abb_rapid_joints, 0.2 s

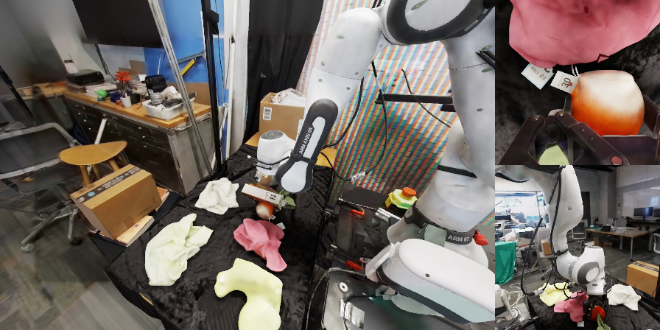R joints 4 31 1 -138 -6 169 97, 472 52 35, 0 -1 -100, 100 8 0, 74. Camera 283 538 616, 41 -71 -57, -86 -51 2
MoveAbsJ [4.4,31.2,1.1,-137.6,-6.1,168.8,96.6], vmax, fine, tool0;
g_MoveTo 74.1;

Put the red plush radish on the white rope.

MoveAbsJ [-0.9,28.6,2.5,-137.2,-6.1,165.6,91.8], vmax, fine, tool0;
g_MoveTo 34.1;
